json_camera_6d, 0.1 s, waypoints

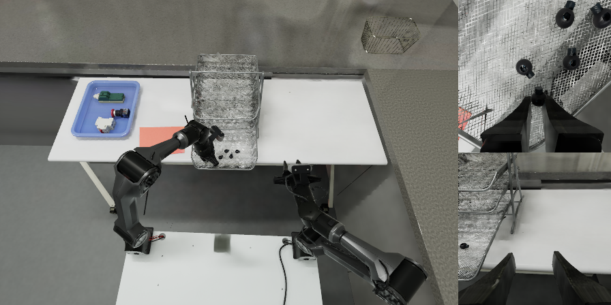R 223 41 900, -6 -66 75, 100 -5 4, 40. L -91 21 1033, 6 43 90, 64 68 -37, 14. Camera 978, 0 -48 -88
{"right": {"position": [0.223, 0.041, 0.900], "rotation": [-0.005, -0.751, -0.661, 0.998, -0.046, 0.045], "gripper": 0.040}, "left": {"position": [-0.091, 0.021, 1.033], "rotation": [0.766, -0.599, 0.231, 0.640, 0.676, -0.365], "gripper": 0.014}}

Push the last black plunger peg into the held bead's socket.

{"right": {"position": [0.223, 0.041, 0.901], "rotation": [-0.005, -0.752, -0.659, 0.998, -0.042, 0.040], "gripper": 0.040}, "left": {"position": [-0.090, 0.020, 1.033], "rotation": [0.768, -0.595, 0.237, 0.638, 0.680, -0.362], "gripper": 0.028}}
